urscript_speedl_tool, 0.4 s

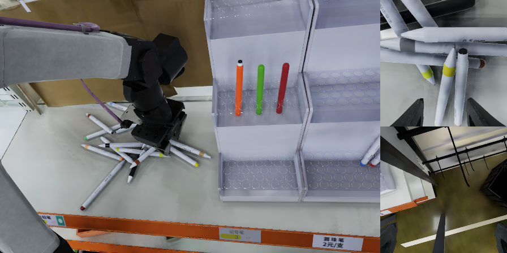R 415 248 66, 16 89 42, 92 2 -39, 90. L -137 512 322, 3 100 -4, 47 2 88, 38. Camera 550, -14 81 57, 98 18 0

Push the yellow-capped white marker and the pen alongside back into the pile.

speedl(in_tool([0.000, 0.000, 0.000, 0.00, 0.00, 0.00]), a=5) # right
rq_move(0) # right
speedl(in_tool([0.003, 0.000, 0.027, 0.00, 0.00, 0.01]), a=5) # left
rq_move(147) # left
